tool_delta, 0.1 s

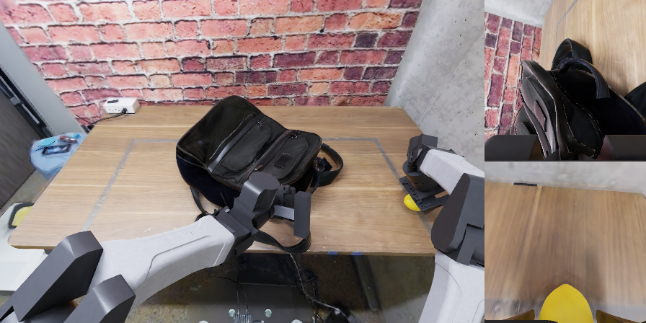R 551 615 402, 69 73 2, 5 -2 -100, 73. L 73 495 377, 56 41 72, 3 86 -51, 16. Camera 641, -1 72 69, 100 1 0

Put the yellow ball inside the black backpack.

R499500498501499500458 L506426454500518474484
